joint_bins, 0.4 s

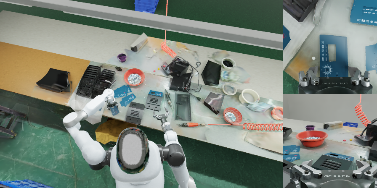R joints -105 72 31 128 12 -14 -1, 422 -215 154, 95 16 -27, 17 -98 2, 102. L joints 4 -47 53 -80 -156 29 -76, 502 225 11, -1 2 -100, 35 -93 -2, 75. Camera -82 -32 1408, 47 -2 -88, -6 -100 -1

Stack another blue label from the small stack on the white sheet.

128 128 128 128 128 128 128 255 128 129 128 127 128 128 128 138
